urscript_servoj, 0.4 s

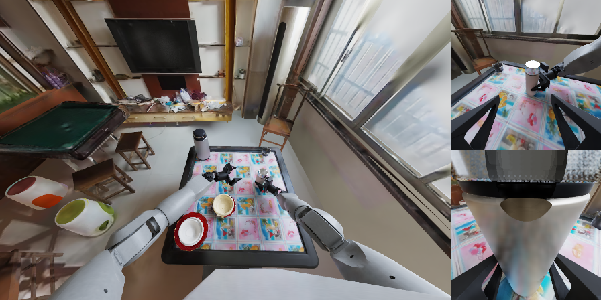R joints -30 -13 40 7 -39 46 46, 639 -210 69, 72 66 -20, 68 -74 0, 66. L joints 27 28 -57 -67 33 -12 35, 601 -24 239, 32 -91 -25, -94 -33 0, 90. Torso joints -83. Base. Camera 156 60 992, 66 0 -75, 0 -100 0
servoj([-0.5301, -0.2309, 0.7006, 0.1278, -0.6745, 0.8015, 0.8020]) # right
rq_move(67) # right
servoj([0.4792, 0.4874, -0.9930, -1.1644, 0.5699, -0.2028, 0.6127]) # left
rq_move(0) # left
set_torso([-0.083])
set_base([0.000, 0.000, 0.0000])

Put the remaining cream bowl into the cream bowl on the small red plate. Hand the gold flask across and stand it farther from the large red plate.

servoj([-0.5401, -0.2263, 0.6988, 0.1217, -0.6777, 0.8125, 0.8027]) # right
rq_move(0) # right
servoj([0.4533, 0.5252, -0.9512, -1.2083, 0.5655, -0.1847, 0.6148]) # left
set_torso([-0.090])
